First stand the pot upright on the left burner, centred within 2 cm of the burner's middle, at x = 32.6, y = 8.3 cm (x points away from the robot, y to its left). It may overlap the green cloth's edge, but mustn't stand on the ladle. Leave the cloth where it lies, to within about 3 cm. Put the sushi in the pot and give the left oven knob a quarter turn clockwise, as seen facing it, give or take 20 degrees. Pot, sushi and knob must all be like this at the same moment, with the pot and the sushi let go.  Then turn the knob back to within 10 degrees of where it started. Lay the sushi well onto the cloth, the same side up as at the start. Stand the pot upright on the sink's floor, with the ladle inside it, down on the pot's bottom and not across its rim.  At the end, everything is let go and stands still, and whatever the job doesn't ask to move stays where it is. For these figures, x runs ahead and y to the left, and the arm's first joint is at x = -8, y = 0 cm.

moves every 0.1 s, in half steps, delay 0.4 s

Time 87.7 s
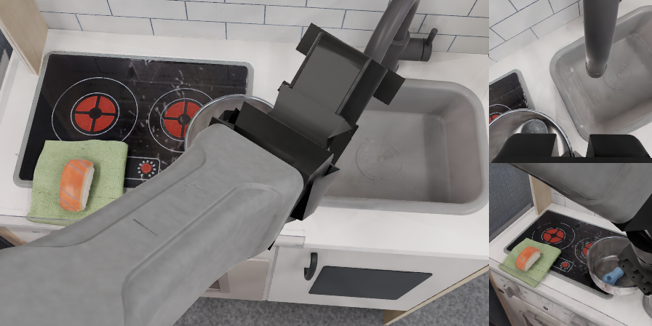C566 R511640308514583555586517452004

R571482480504506500496
R566482487504506500496
R568482492504506500496
R571482495504506500496
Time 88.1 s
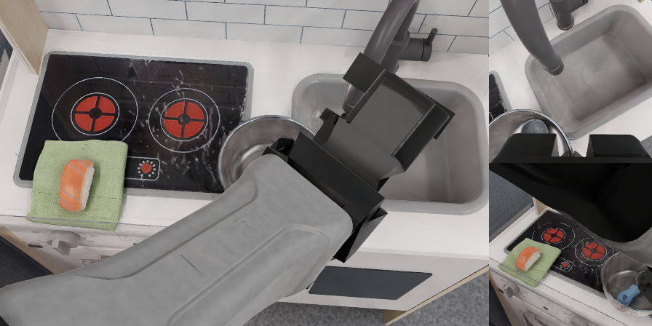C566 R522640300517583554583517447004

R582484494504508500496
R564482495504506500496
R566484504504506500496
R569484517504504500496
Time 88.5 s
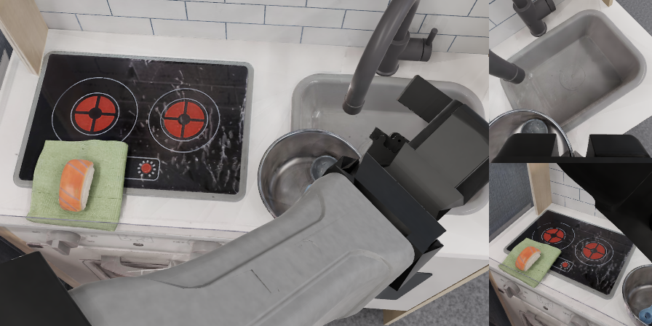C566 R531640297519583553580517443004

R577486525504506500496
R582486532504506500496
R582488538504506502496
R568488538
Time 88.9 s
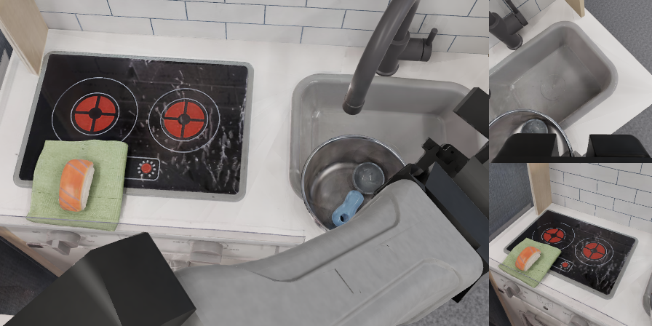C566 R542641296522582552578517439004

R552494553504498502496
R537500562501492503496
R524498553501492503496
R510502564501486503496
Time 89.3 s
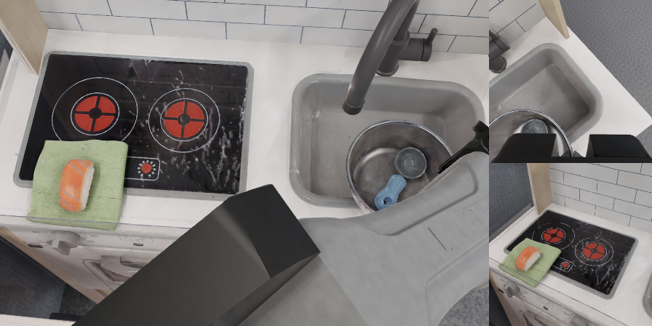C566 R556642302525582552576517438004

R497506573500480504496
R494522574503470504496
R484536568503462504496
R472550546502458505496
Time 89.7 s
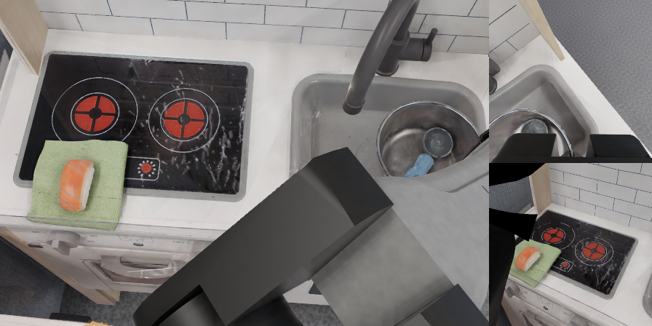C566 R562644310522582553579517440004

R472550536501458503496
R480532528504466502496
R485520528504470500496
R491510529505476498496
